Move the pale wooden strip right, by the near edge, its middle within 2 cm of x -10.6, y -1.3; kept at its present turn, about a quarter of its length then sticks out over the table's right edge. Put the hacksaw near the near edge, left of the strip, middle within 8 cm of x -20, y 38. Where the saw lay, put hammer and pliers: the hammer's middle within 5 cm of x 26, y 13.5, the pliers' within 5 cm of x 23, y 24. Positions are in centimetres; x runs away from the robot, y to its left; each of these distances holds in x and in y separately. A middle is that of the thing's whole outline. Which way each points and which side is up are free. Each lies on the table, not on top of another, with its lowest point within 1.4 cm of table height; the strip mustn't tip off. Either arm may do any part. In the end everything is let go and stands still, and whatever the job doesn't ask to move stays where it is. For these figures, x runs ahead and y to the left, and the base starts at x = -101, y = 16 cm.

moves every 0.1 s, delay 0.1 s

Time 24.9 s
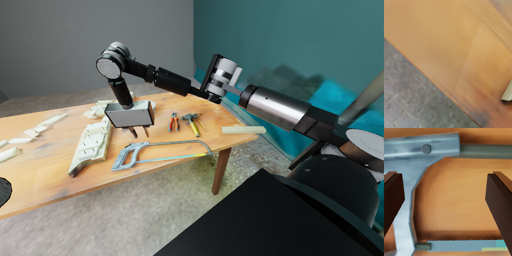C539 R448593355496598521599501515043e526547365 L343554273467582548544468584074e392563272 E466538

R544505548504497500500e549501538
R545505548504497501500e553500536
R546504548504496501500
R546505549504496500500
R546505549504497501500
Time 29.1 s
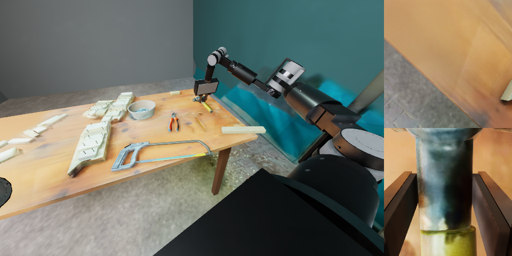C539 R520600455488594532593499536028e598555392 L343554273467582548544468584074e392563272 E466538

R525501553500498500490
R524502552500498500490
R515512534
R507522515
R503514506
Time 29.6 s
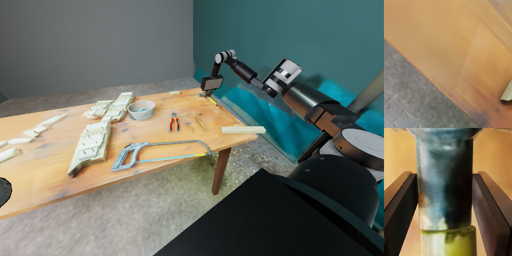C539 R530605477487594532592499539028e594554393 L343554273467582548544468584074e392563272 E466538

R501503501
hold
hold
R500505500
R499511500
R500512500
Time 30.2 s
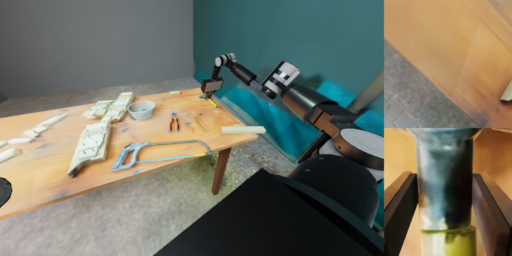C539 R530608477487594532592499539028e595556393 L343554273467582548544468584074e392563272 E466538

R500509500
R500505500
R500501499
hold
hold
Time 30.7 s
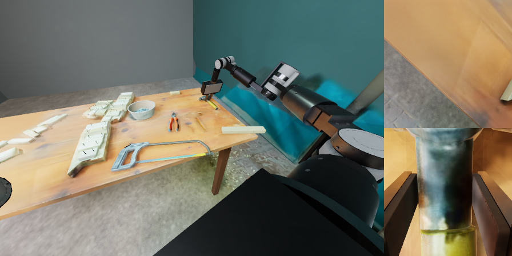C539 R530611477487594532592499539028e595558393 L343554273467582548544468584074e392563272 E466538

hold
R500500500500500500540
R500500500500500500540
R500500500500500500534
R500500500500500500508
R500485500
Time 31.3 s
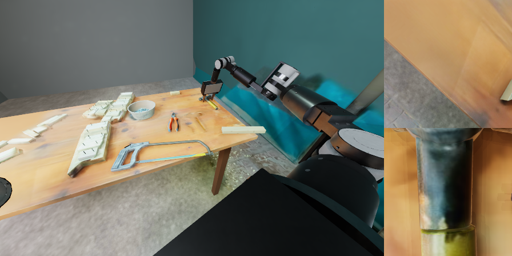C539 R530611477487594532592499539073e594556393 L343554273467582548544468584074e392563272 E466538

R500470500
R491459491500501500500
R482454481500502500500
R471472469500504501500
R463492460500505501500
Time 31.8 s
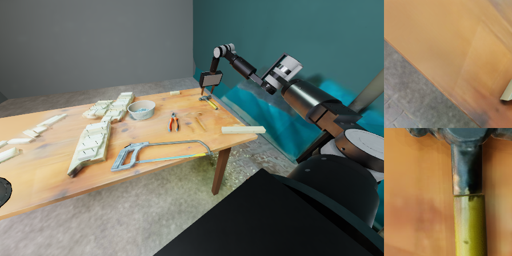C539 R522593469488594532594500534073e590550392 L343554273467582548544468584074e392563272 E466538

R462502457500505500500
R462504456501505499500
R462505456500505499500
R461504457500506500500
R461504457500506500500
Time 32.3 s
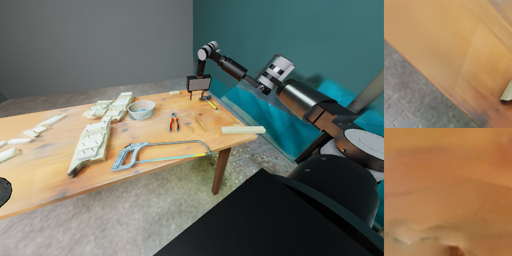C539 R502594445492594533597500523073e581550391 L343554273467582548544468584074e392563272 E466538

R462504457500505500500
R461504456500505500500
R461505456500505500500
R461504456500505500500
R461504456500504500500
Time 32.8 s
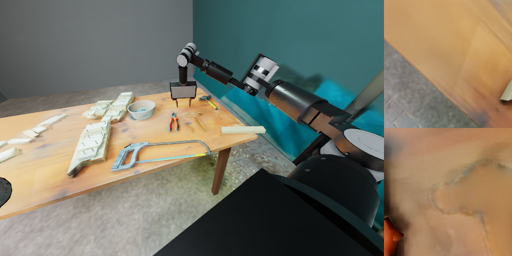C539 R481597421496594533599500512073e565551388 L343554273467582548544468584074e392563272 E466538

R467504463500503500500
R474503471
R487501486
R497500496
hold
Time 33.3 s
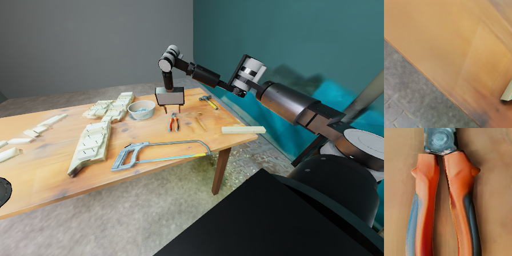C539 R470598410497594534600500509073e553551384 L343554272467582548544468584074e392563272 E466538

hold
R500514499501501500500
R500528497501502500500
R500529497
R500524499
R501517500
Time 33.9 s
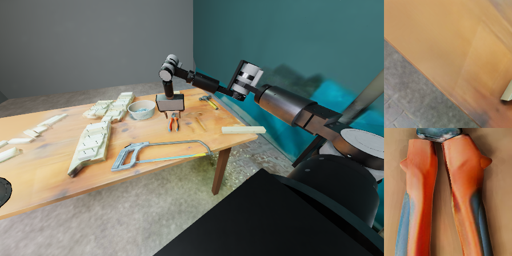C539 R470609409497594534600500508073e553556385 L343554273467582548544468584074e392563272 E466538

R501512500
R500507500
hold
hold
hold
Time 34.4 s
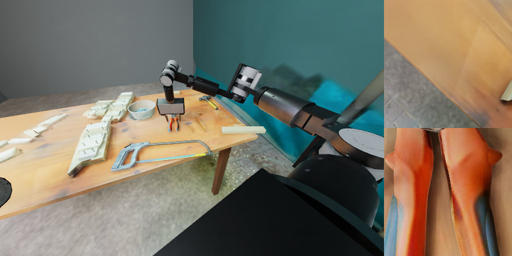C539 R470612409497594534600500507073e554559386 L343554273467582548544468584074e392563272 E466538

R500500500500500500460
R500500500500500500460
R500500500500500500460
R500500500500500500460
R500500500500500500460
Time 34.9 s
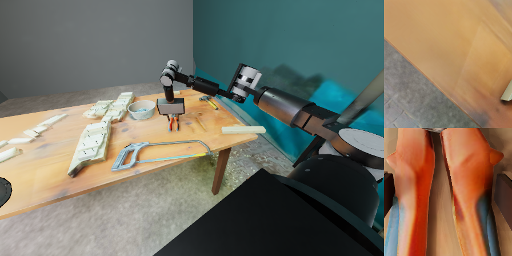C539 R470612409497594534600500507052e554558386 L343554273467582548544468584074e392563272 E466538

R501486501
R501473502
R512472520
R523477538500498500490
R529488547500497500490
